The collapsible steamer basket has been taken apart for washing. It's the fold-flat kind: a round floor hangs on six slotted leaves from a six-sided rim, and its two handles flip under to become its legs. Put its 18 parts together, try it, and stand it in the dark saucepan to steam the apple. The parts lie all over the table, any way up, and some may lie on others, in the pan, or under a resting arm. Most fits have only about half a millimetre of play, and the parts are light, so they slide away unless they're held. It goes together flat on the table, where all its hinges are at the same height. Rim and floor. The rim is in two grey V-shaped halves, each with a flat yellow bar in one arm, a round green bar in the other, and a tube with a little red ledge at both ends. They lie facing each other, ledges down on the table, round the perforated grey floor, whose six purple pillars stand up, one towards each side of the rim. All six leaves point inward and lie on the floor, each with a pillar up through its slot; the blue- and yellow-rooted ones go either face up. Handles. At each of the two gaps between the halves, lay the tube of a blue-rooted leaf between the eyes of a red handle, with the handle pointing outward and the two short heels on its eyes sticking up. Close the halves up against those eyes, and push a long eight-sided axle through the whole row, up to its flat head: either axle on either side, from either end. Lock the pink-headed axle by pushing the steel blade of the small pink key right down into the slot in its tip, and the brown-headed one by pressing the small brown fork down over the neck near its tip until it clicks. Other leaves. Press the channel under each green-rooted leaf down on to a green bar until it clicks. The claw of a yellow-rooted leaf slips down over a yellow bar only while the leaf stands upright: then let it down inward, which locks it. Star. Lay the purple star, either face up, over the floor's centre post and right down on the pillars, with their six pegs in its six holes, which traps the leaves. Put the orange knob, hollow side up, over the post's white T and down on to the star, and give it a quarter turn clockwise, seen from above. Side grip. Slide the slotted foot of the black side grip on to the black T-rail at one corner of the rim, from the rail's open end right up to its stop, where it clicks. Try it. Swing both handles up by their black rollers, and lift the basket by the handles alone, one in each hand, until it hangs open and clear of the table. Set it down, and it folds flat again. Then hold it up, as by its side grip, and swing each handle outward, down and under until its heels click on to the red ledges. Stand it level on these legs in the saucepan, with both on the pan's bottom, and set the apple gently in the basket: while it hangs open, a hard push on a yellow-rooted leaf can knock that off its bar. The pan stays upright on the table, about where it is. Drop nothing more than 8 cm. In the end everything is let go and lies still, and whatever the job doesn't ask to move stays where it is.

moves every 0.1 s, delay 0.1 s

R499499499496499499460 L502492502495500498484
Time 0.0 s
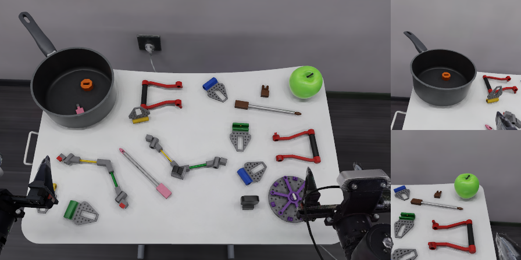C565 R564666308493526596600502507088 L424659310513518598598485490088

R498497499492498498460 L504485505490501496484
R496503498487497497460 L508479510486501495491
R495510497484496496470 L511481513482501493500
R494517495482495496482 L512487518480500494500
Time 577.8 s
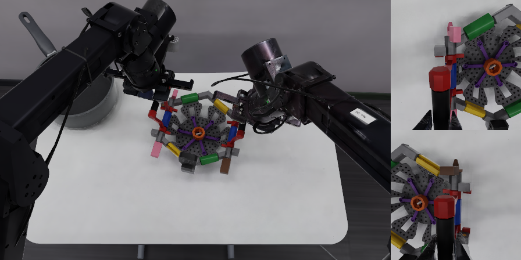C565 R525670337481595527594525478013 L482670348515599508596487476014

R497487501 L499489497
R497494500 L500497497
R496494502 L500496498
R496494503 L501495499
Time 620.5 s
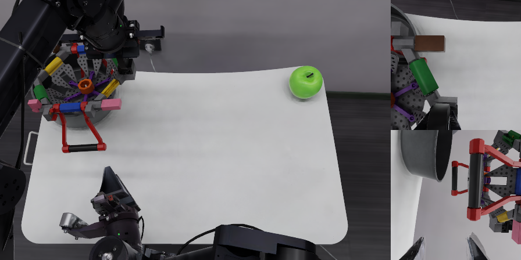C565 R461674308473514595482402510035 L468645356507594532599490506012

R502501500 L496503509504486504490
R502500501 L495503510504488504490
R502500501 L495504509504488504490
L495504508504489504490
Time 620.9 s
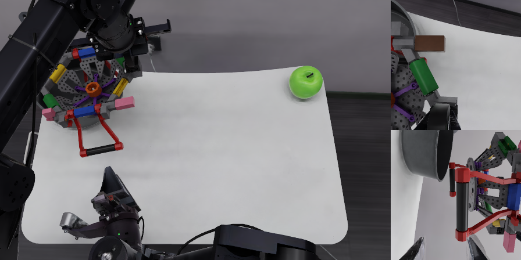C565 R461674308473515595482402510035 L470646358505594534598488518012

L496504508504489504490
L494504507503491505490
L492503505502494506490
L490500503503496506490
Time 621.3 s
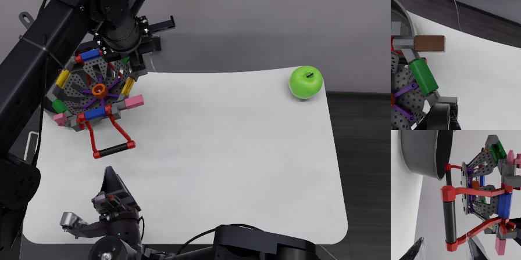C565 R461674308474514596483402510035 L471647360503593536596487525012

L490499502502497506490
L490498502502497506490
L491497502502497505490
L490500501502497506490
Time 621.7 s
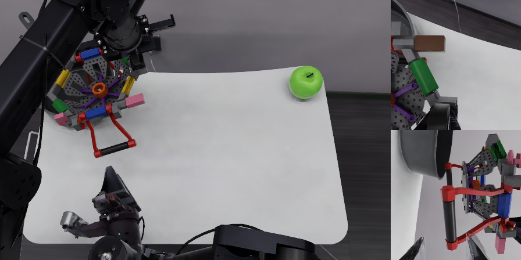C565 R461674308474514596483402510035 L471647360503593537596487526012

L490500501502497506490
L491500501502497506490
L491497502502497505490
L491497502502498505490
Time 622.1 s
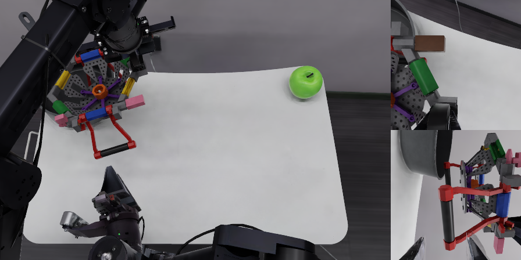C565 R461674308474514596483402510035 L471648360502593536596487526012

L490498502502498505490
L490500502502498506490
L491500502502498506490
L491498502502498505490
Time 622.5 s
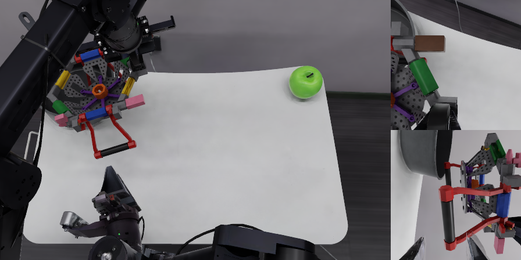C565 R461674308474514596483402510035 L471648360502593536596487526012

L491498502502498505490
L491498502502498505490
L491498502502498505490
L491498502502498505490
L492499501502498505490
L494499500501498504490
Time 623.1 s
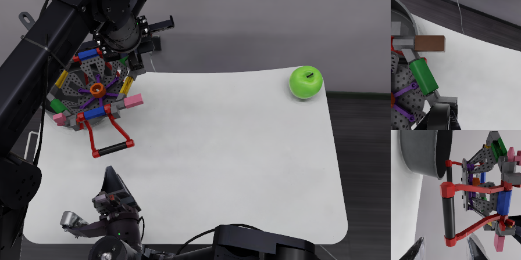C565 R461674308474514596483402510035 L470647360499593537596490527012

L497499500
L498499499
hold
L499502500
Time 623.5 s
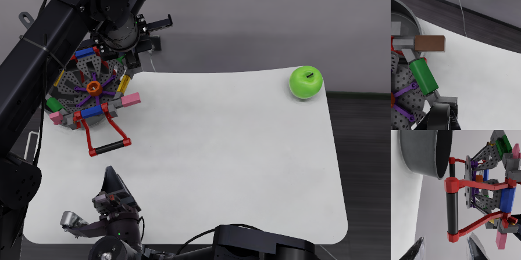C565 R461674308474514596483402510035 L469647360498592538596491527012

L499502500
R498500511501500499500 L499502500
R496500520502500499500 L499503500
R496501523 L499502500
R496500518502499499500 L499502500
